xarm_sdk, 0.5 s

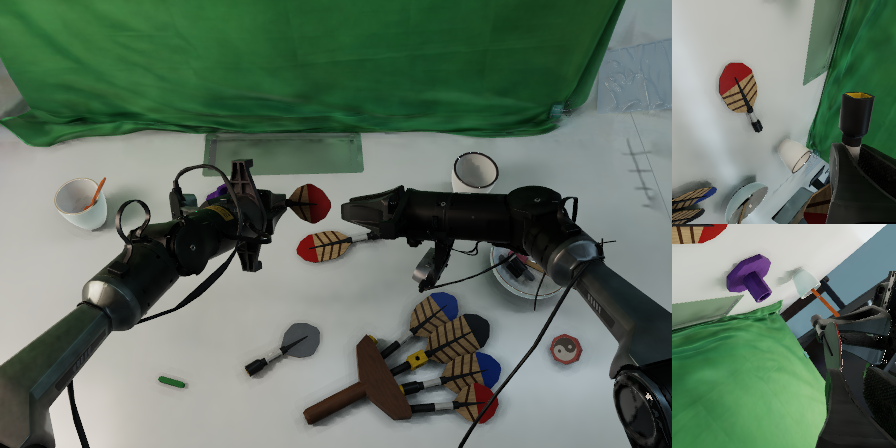R 398 -24 212, 28 90 -33, -70 43 57, 19. L 428 84 181, 65 -44 -62, 70 5 71, 10. Camera 12 15 824, 51 -2 -86, -1 -100 2
right.set_servo_cartesian([398.5, -24.5, 211.6, 120.2, 48.4, -173.9])
right.set_gripper_position(164)
left.set_servo_cartesian([428.3, 84.4, 180.8, 131.0, 20.1, 72.6])
left.set_gripper_position(82)

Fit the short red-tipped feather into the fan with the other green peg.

right.set_servo_cartesian([412.3, 11.6, 201.6, 120.5, 47.3, -173.1])
right.set_gripper_position(167)
left.set_servo_cartesian([428.3, 84.3, 180.8, 131.0, 20.1, 72.6])
left.set_gripper_position(0)
